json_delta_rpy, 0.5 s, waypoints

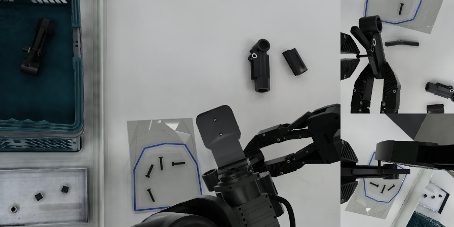R 419 -149 119, -13 62 -77, 88 43 19, 30. L 366 -119 144, 23 -40 -89, 26 -85 45, 7. Camera 295 193 846, 26 -25 -93, -6 -97 24

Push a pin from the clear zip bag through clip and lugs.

{"right": {"position": {"x": 0.0, "y": 0.1, "z": -0.3}, "grip": 0.00}, "left": {"position": {"x": -5.4, "y": 7.7, "z": -4.3}, "rotation": {"roll": 0.0, "pitch": 0.2, "yaw": -0.1}, "grip": 0.00}}
